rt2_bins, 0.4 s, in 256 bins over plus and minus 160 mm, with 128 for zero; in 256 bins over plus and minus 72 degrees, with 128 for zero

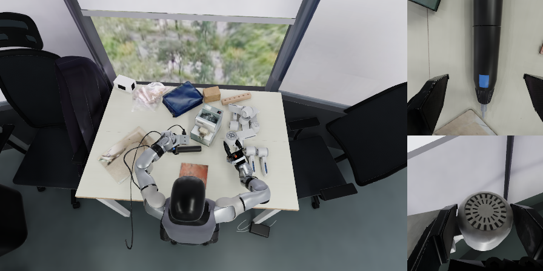R 357 -166 195, 79 51 35, -59 79 18, 55. L 368 108 72, 18 -17 -97, -98 -14 -16, 76. Camera -177 -44 1176, 49 1 -87, 6 -100 2

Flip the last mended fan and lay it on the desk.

0 146 132 111 138 187 100 209 121 140 138 128 128 128 2
